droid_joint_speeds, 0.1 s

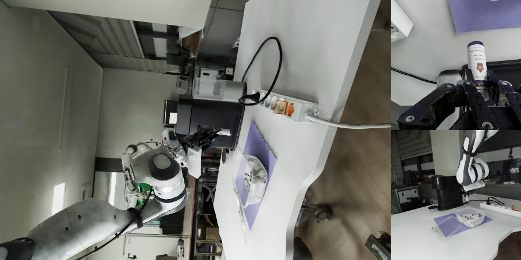R joints 12 43 -20 -105 2 178 12, 760 -105 138, 51 -23 -83, 26 96 -11, 22. Camera 26 -475 310, 89 45 -10, -6 -11 -99

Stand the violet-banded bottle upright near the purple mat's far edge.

[0.06, 0.46, -0.01, 0.03, 0.34, 0.76, 0.23, 1.00]
